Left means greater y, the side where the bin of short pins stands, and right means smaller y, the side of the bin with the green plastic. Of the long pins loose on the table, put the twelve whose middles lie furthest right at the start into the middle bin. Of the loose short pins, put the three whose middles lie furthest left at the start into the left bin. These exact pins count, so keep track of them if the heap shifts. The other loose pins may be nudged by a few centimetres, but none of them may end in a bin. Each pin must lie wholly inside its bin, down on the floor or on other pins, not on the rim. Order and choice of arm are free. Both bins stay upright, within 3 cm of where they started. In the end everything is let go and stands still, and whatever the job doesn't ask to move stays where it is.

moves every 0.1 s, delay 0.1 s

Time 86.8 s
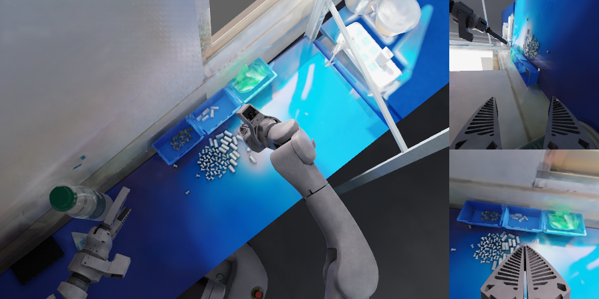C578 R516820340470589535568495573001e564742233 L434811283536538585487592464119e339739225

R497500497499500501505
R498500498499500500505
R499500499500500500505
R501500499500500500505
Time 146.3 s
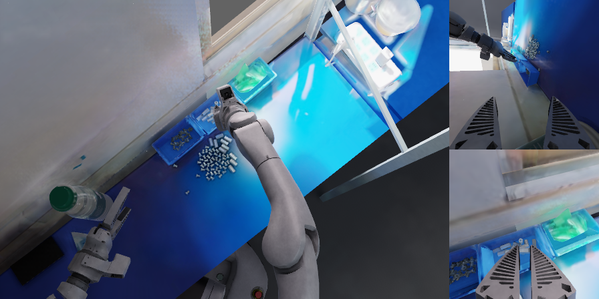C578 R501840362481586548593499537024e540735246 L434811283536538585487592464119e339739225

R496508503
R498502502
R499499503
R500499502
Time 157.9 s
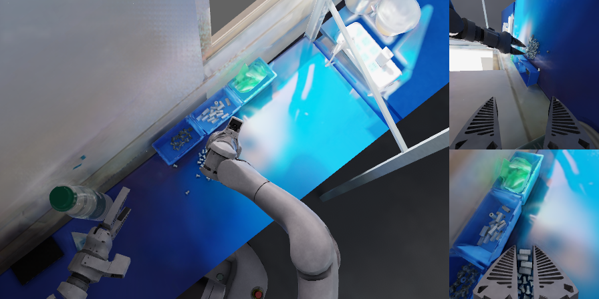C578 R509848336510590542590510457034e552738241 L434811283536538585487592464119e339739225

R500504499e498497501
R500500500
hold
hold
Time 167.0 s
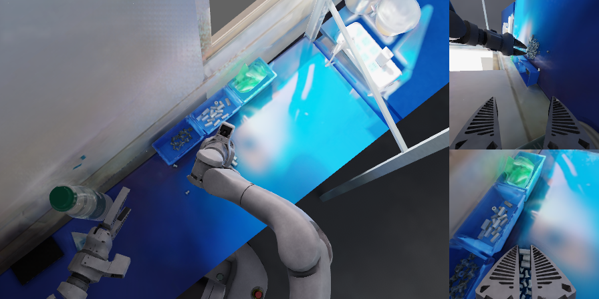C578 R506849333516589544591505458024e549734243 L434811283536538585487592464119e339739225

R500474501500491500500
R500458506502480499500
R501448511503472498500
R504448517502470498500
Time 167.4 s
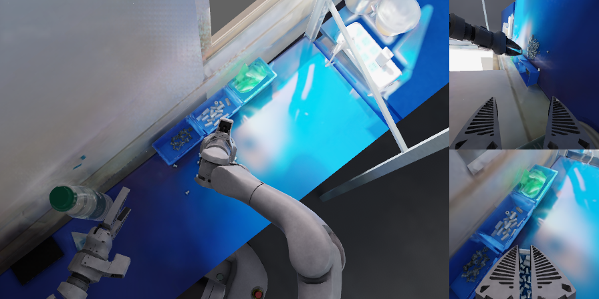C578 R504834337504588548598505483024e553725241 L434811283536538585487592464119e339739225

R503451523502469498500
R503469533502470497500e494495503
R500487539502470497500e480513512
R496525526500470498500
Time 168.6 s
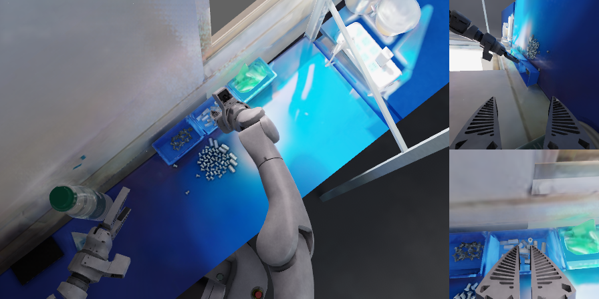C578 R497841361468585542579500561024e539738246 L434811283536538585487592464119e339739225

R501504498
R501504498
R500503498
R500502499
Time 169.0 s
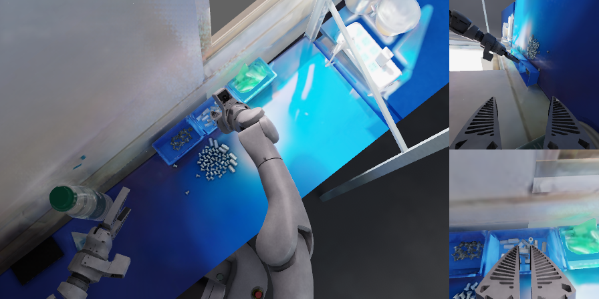C578 R497841360468585541579500561024e539738246 L434811283536538585487592464119e339739225

hold
hold
hold
hold
R501497499500500500514
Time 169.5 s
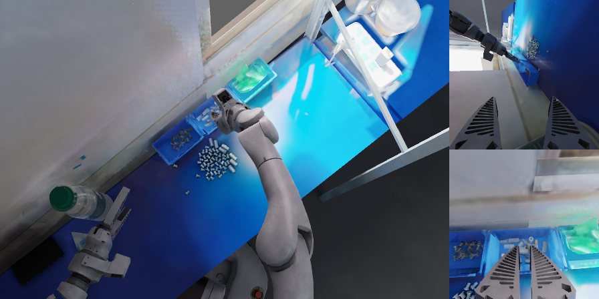C578 R497842360468585541579500561024e539738246 L434811283536538585487592464119e339739225

R501493498500500500509
R503477494500499499500
R503463490
R499464473498496497500
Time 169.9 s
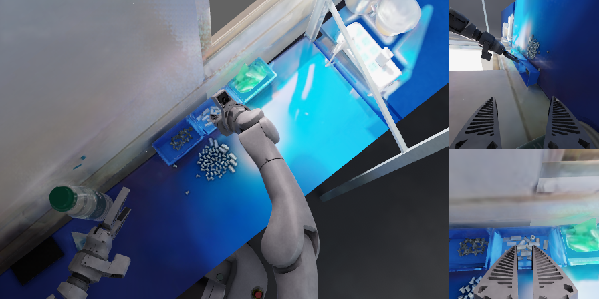C578 R497836357468586540578499563032e543731245 L434811283536538585487592464119e339739225

R495472457496492495500
R489482449495491495500e520470490
R488491448495491495500e517480490
R489501445495491494500
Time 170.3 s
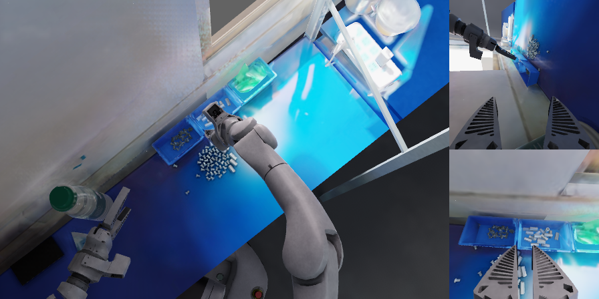C578 R492830340470590532570499571032e550720243 L434811283536538585487592464119e339739225

R488503447495491494500
R485507447495490495500
R484511448495490495500
R487517457495492495500e498506502
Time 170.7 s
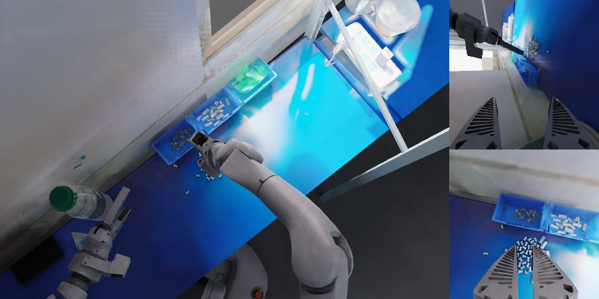C578 R486834318473594522559498580032e553715241 L434811283536538585487592464119e339739225

R490521466496493495500e496513504
R494522478497495497500
R496517489497497498500
R499509496
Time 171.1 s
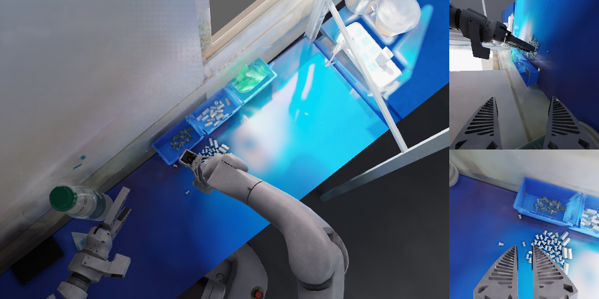C578 R482842307477596515552499586032e551718242 L434811283536538585487592464119e339739225

R500503497
R502501498
R502501498
R502501498
R502501498
hold
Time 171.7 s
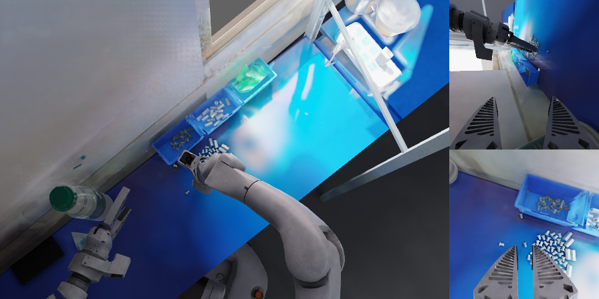C578 R482843306477596514552500586032e550719243 L434811283536538585487592464119e339739225

hold
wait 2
R494506503500499500485
R488512507500497500485
R489513505500498501495
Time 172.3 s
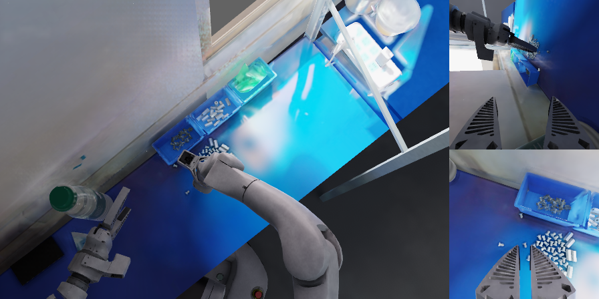C578 R481845307478597514551500586020e549720243 L434811283536538585487592464119e339739225

R492510503
R496508502
R497507502
R498505502
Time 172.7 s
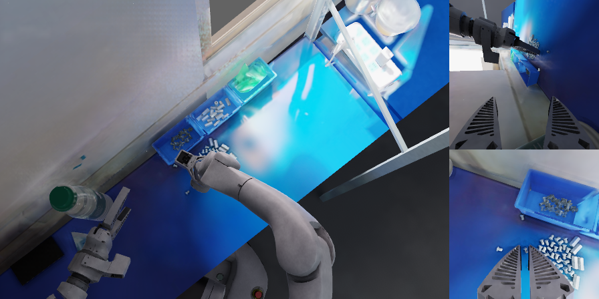C578 R479849307477596513550500587016e547723245 L434811283536538585487592464119e339739225

R498504503
R498502503
R498500503
R498499503
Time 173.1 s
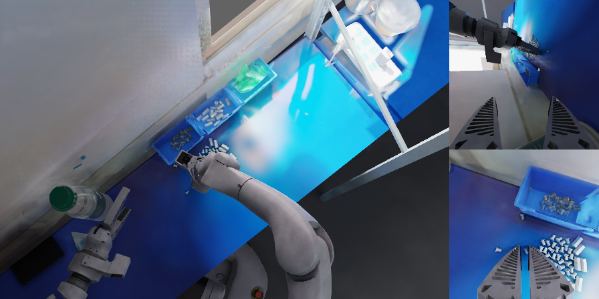C578 R479850307477596513550501587016e546725245 L434811283536538585487592464119e339739225

R498499503
R498499503
R498499503
R498499503
R498499503
R498499503
R498499503
R498499503
R498499503
R498499503
R498499503501500500489
R498499503501500500489
R498499502
R498499502
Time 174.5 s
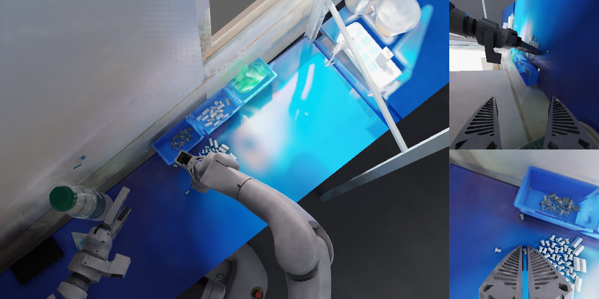C578 R479850308477596513550500587008e546724245 L434811283536538585487592464119e339739225

R498499501
R498487501501500501500
R498474501500501502500
R497455507500503506500
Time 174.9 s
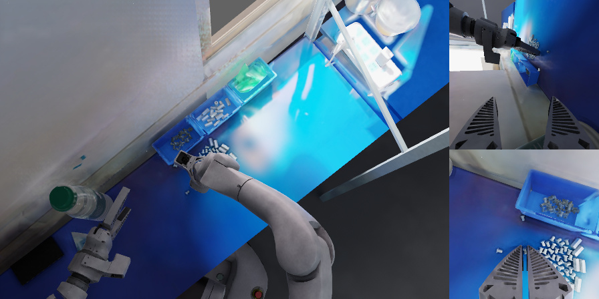C578 R477846308475596514550500587008e548722244 L434811283536538585487592464119e339739225

R496443510500505508500
R491441519501506509500e513487492
R486445525501505510500e506495497
R481475532500506510500
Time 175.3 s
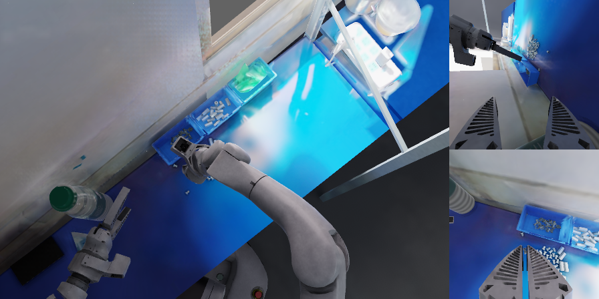C578 R471823315463591516555507583008e550718243 L434811283536538585487592464119e339739225

R473498537500506510500
R471529525500505510500
R476550515500504509500
R484553505499503506500e492552501
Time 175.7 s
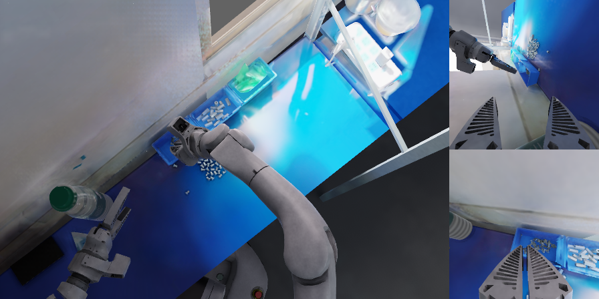C578 R462827327453586520559514579008e547726244 L434811283536538585487592464119e339739225

R487546502499501503500e490544499
R492535497
R493523497
R497511499
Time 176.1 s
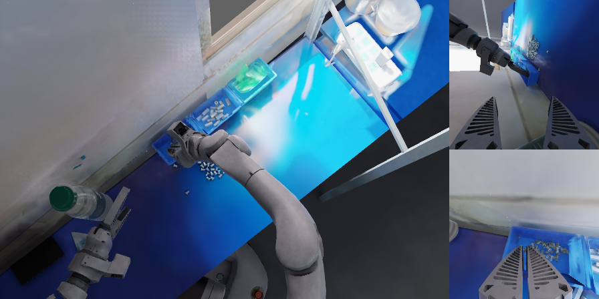C578 R458844328450584521560517578008e543740245 L434811283536538585487592464119e339739225

R499504499
hold
hold
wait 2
R501498499500500500514
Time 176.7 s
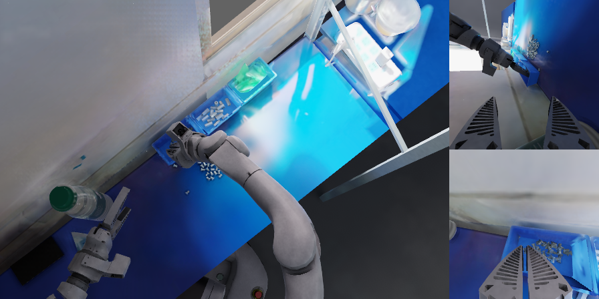C578 R457844328450584521560517578008e543741245 L434811283536538585487592464119e339739225

R502494499500500500514
R506479498501498499510
R510464497501496499500
R515459488502487496500
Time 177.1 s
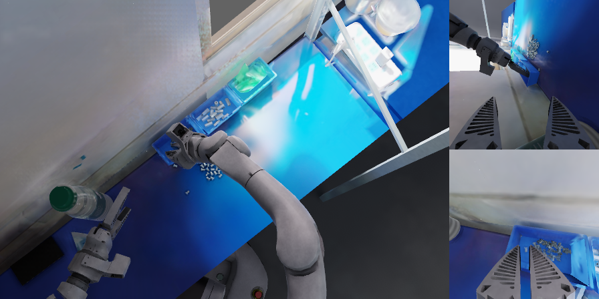C578 R458838326449584519557517580020e545736244 L434811283536538585487592464119e339739225

R520462481503479492500
R521475473504476491500
R519485469505475492500e515477493
R518496464504474492500e515485493
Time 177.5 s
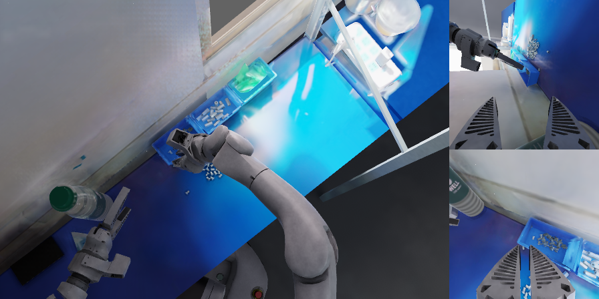C578 R466829314456590506528507596020e549725243 L434811283536538585487592464119e339739225

R516503463504475492500
R514512464504475492500
R512516467504474492500
R507520475503477493500
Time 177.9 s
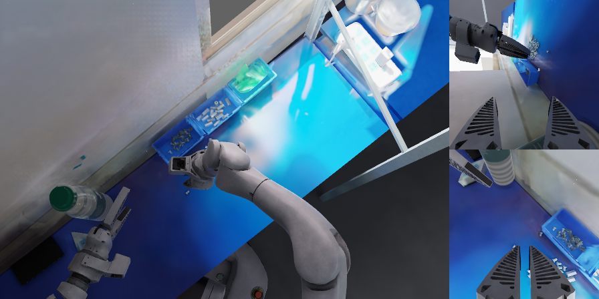C578 R471835298467594496492501600020e552721242 L434811283536538585487592464119e339739225

R501522483502481494500e493508504
R499518491502487496500e493511504
R496514493500492499500
R490515494500496499500
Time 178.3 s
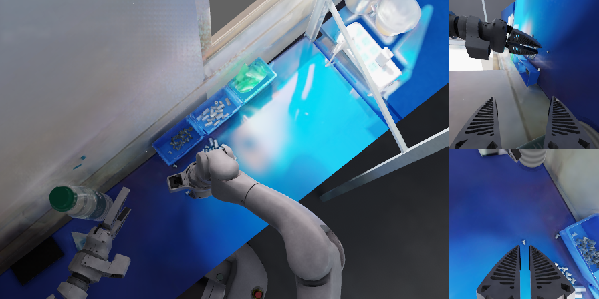C578 R472842294474596493471499596020e550723243 L434811283536538585487592464119e339739225

R483518494
R488516496
R495513498
R499509500
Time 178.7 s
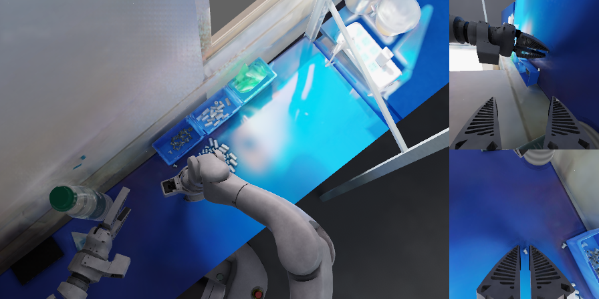C578 R467848292474596492470499595020e547726244 L434811283536538585487592464119e339739225

R501506501
R501503501
R501502501
hold
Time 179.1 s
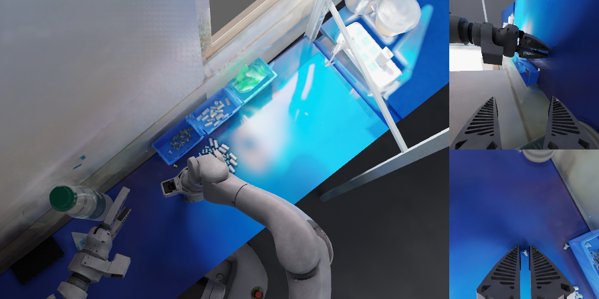C578 R467850292474596492470500595020e547728245 L434811283536538585487592464119e339739225

hold
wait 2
R501501501500500500486
R500501501500500500486
R500500500
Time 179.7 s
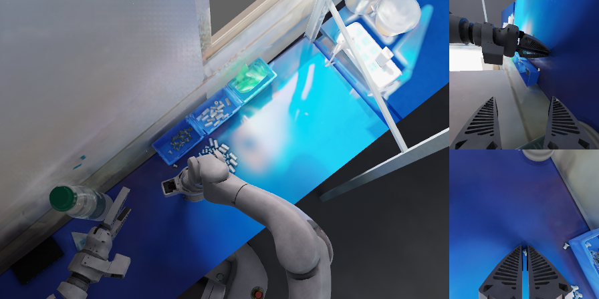C578 R467850292474596493470499596009e547728245 L434811283536538585487592464119e339739225

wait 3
R499486501499503502500
R498473503499507503500
R497458515498518505500
R497451526497526508500
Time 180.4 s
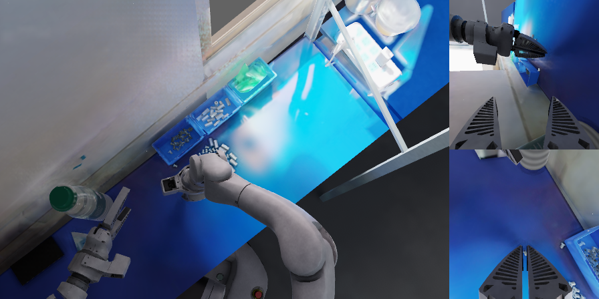C578 R466843293470595493478500598009e549726244 L434811283536538585487592464119e339739225

R497458539497530509500
R496466546497531508500e502512500
R493480549496530508500e493524504
R491494547494530510500
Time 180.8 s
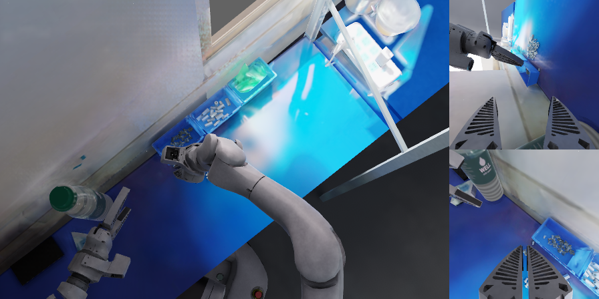C578 R463825313456590507524505597009e550729243 L434811283536538585487592464119e339739225

R486515541495530510500
R484531534495529509500
R486543516495519506500
R487546504496510504500
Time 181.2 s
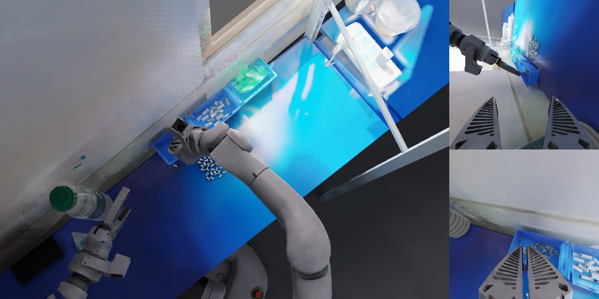C578 R460835329451585520557513581009e544742244 L434811283536538585487592464119e339739225

R487532499498504503500
R490521499499502502500e490521497
R494510500e493513498
R498506497
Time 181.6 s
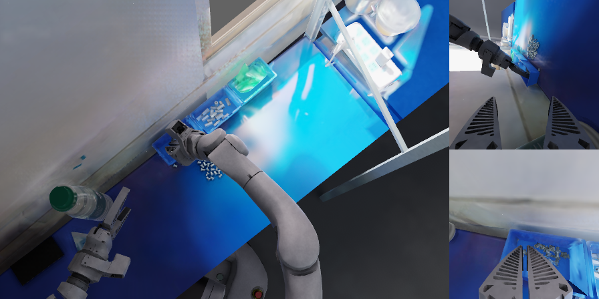C578 R456844330450584521560516578009e541750243 L434811283536538585487592464119e339739225

hold
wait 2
R502496499499500500511
R502492499500500500511
R507476495500501499508
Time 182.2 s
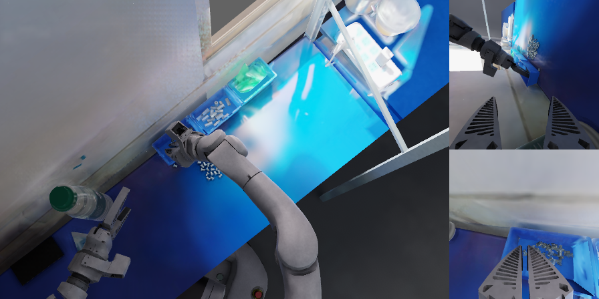C578 R457845329450584521560517578014e541751243 L434811283536538585487592464119e339739225

R512463489500502498500
R521459476501505495500
R527462463501508492500
R527489454501508490500
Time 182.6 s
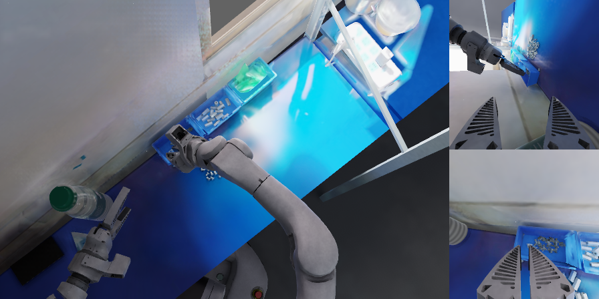C578 R463829319457587525567512573017e550747241 L434811283536538585487592464119e339739225

R522514453501508489500
R507533470500507491500
R494540493501506494500
R488529501500504497500
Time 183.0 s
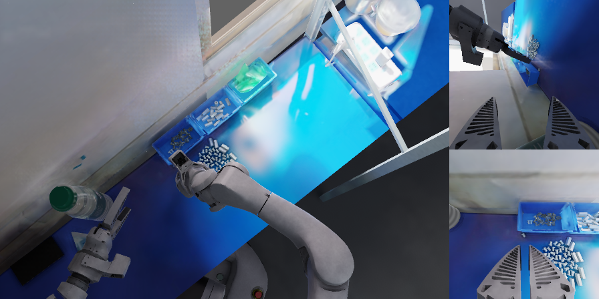C578 R470837309472591530575501567017e554750237 L434811283536538585487592464119e339739225

R488518502499503499500
R493507502
R495502498
R497500498
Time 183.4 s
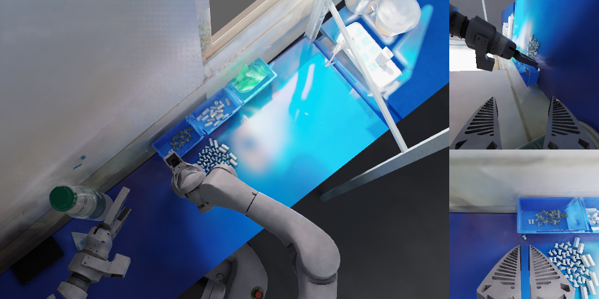C578 R467844310475592531577499564017e550754238 L434811283536538585487592464119e339739225

R498500498
R498500499
R498500499
R498500499
R498500499
hold
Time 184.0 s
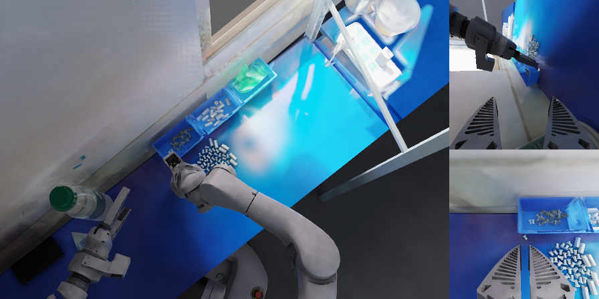C578 R467844310475592531577500564017e549754239 L434811283536538585487592464119e339739225

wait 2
R497506504496500496509
R494510507493500494509
R493506509494499494505
R494504507495499494500
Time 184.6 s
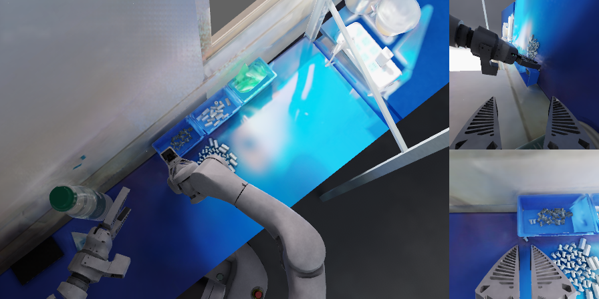C578 R465848311480595524577501563025e540751243 L434811283536538585487592464119e339739225

R495503507496499495500e469482512
R495501506497499496500e473481510
R496496510498499497500
R496498507498499497500
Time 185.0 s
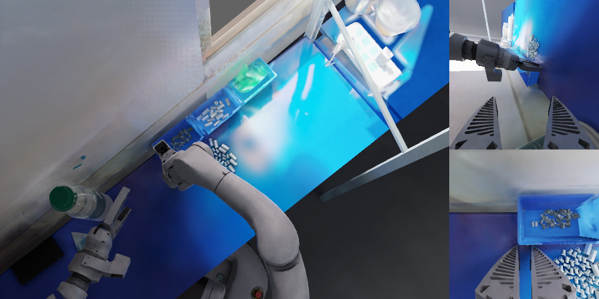C578 R463850312484597517577502564025e529747247 L434811283536538585487592464119e339739225

R500501507499499497500
R500500505e491489503
R502500504e497488503
R502499505
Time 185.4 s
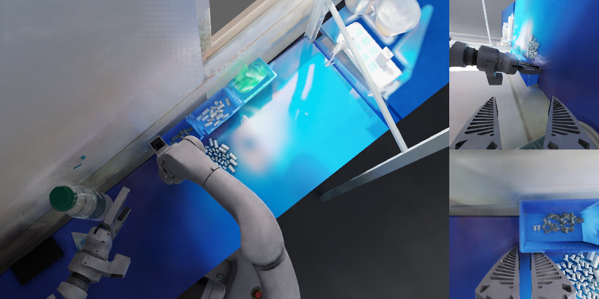C578 R462850313486598515577501564025e523745248 L434811283536538585487592464119e339739225

R502500505
R502501504
R502501504
R503501504
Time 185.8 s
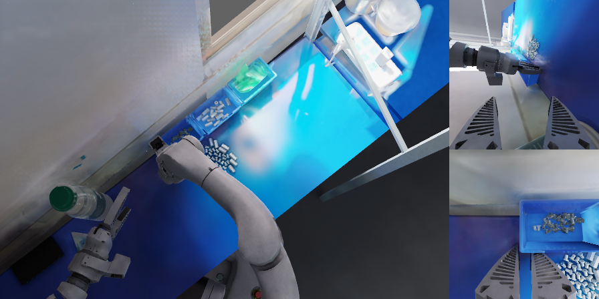C578 R462850313486598515576501564025e523743248 L434811283536538585487592464119e339739225

R503501504
R502501504
R502501504
R503501505
R503501504
R502501504
R502501504
R503501504
R502501504
R502501505
R503501504
R501500504501501499495
R500499503501501499495
R499500501
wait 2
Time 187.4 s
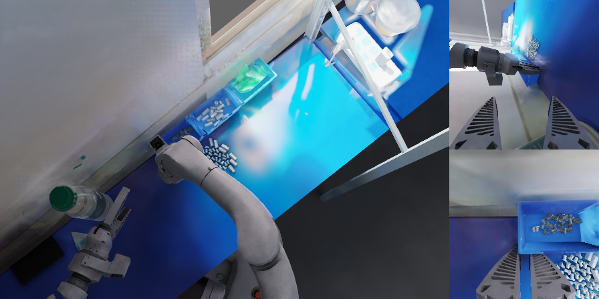C578 R462850314487598516577500564020e522743248 L434811283536538585487592464119e339739225

R500501500e501493501
Re501493501
R500500500
R500500500500500500500
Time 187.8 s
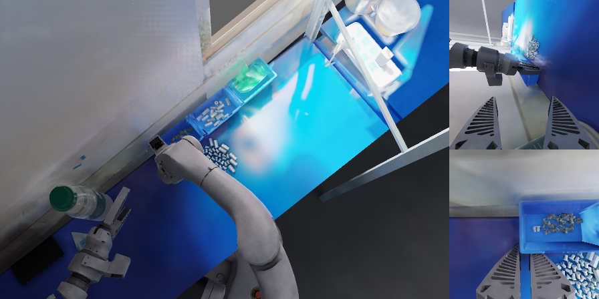C578 R461850314486598516577501563020e522743248 L434811283536538585487592464119e339739225

R503502499
R503501499
R502500499
hold
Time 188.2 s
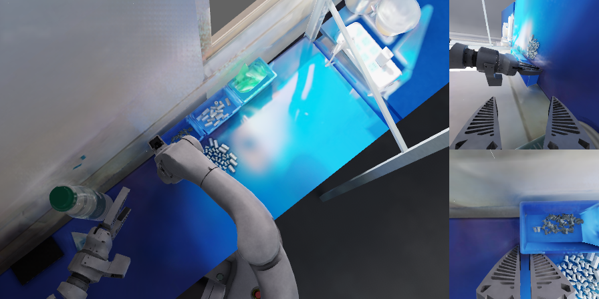C578 R461850314486598516578501563020e522744248 L434811283536538585487592464119e339739225

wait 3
R500501499
hold
R500501499
hold
Re501494501
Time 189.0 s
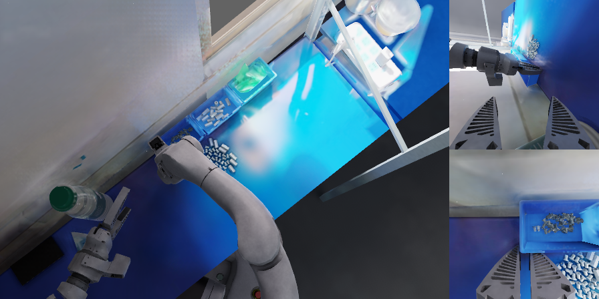C578 R461850314487598516577500563020e523744248 L434811283536538585487592464119e339739225

Re501494501
hold
hold
hold
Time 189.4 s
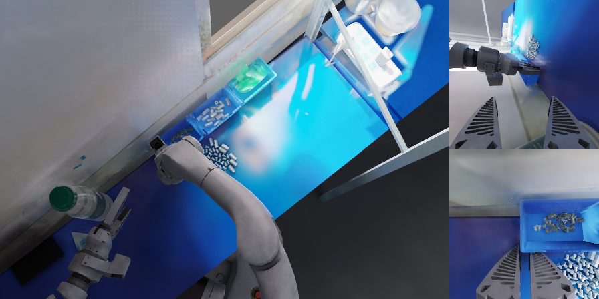C578 R461850313486598515578501563020e523743248 L434811283536538585487592464119e339739225

R500500501500500500486
R500500501500500500486
hold
hold
hold
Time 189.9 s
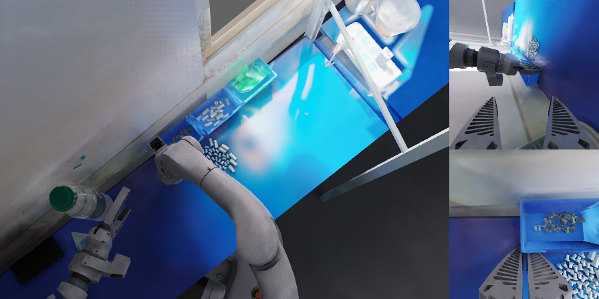C578 R461851313486598515578501563008e523742248 L434811283536538585487592464119e339739225

hold
R502499499501500501500
R504499496
R506499495502500501500
R506499496502500502500
R506499496502501502500
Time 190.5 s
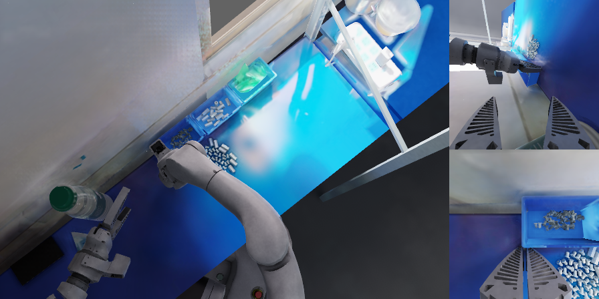C578 R463850311484597517577501564005e529742248 L434811283536538585487592464119e339739225

R505499498
R503499498501501502500
R502499497
R502500498501500501500
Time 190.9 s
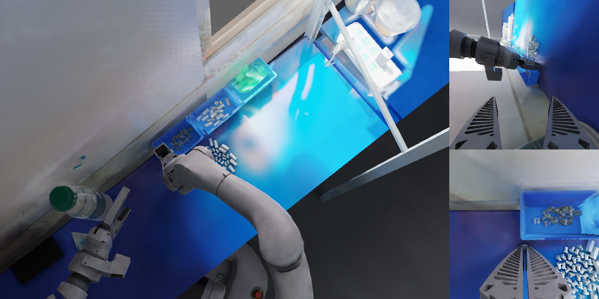C578 R465850310483597519577501563005e534742247 L434811283536538585487592464119e339739225

hold
hold
R501499502
R500500502
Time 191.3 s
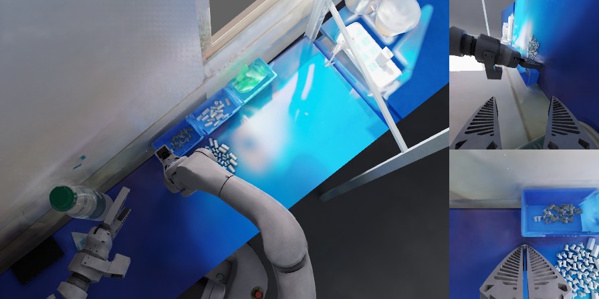C578 R465850309483597519577501564005e536743246 L434811283536538585487592464119e339739225

R500500502
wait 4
R499500501500500500514
R498500502500500500514
R496500503500500500509
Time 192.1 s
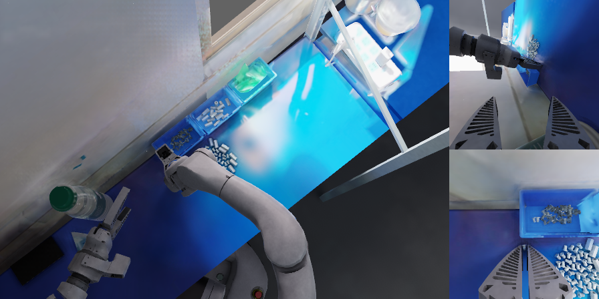C578 R465850310483596520577501563013e536743246 L434811283536538585487592464119e339739225

R496500504
R496500504
R498501501
R499501500
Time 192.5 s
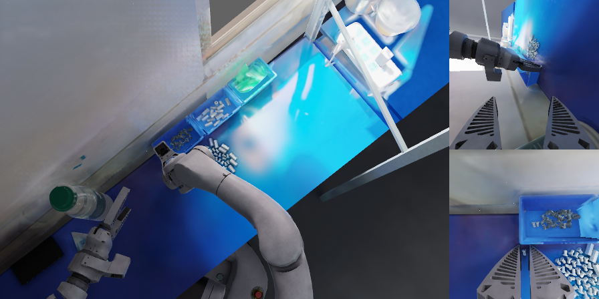C578 R463850312482596520578501563018e533743247 L434811283536538585487592464119e339739225

R499501499
hold
R501501498
R501501498
